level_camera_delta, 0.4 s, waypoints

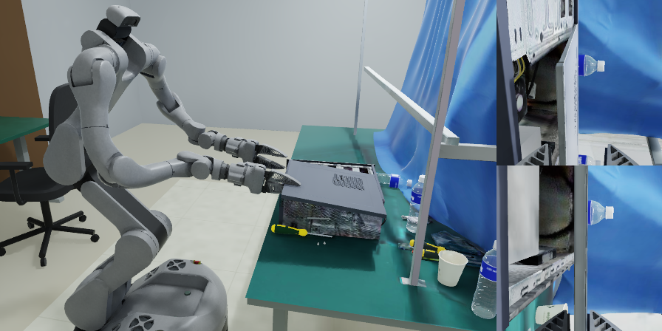R 166 516 1202, 97 15 -19, 14 -99 -2, 12. L 133 493 1396, 89 14 -44, 14 -99 -3, 39. Base. Camera 703, 0 34 94, 100 0 0

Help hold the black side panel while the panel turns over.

R501490499500500501496 L506500500500499500500 B500500500
